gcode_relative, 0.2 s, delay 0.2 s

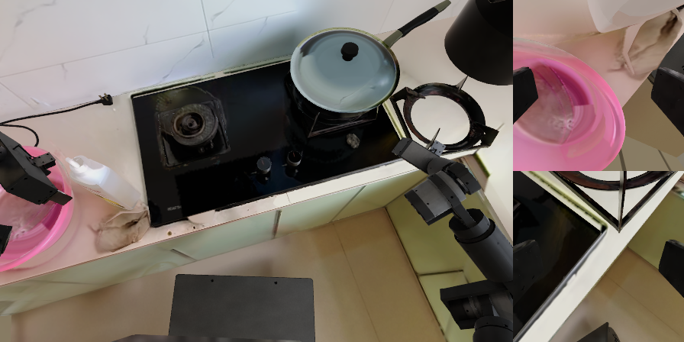R 499 -478 97, 50 -22 -84, -54 -83 -10, 86. L 370 413 185, -2 -1 -100, -67 -74 3, 86. Camera 159 -76 832, 37 3 -93, 3 -100 -2

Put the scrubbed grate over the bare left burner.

T1 G91 G1 X13.9 Y-13.9 Z1.4 A-4.6 B-3.9 C0.5 S86.0
